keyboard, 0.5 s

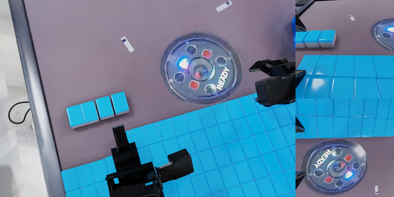R 267 825 326, -42 86 27, -23 -39 89, 65. L -62 858 195, -20 69 70, 20 73 -66, 66. Camera 925, 0 94 33, 100 0 0

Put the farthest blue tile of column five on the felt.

L> d1 f11
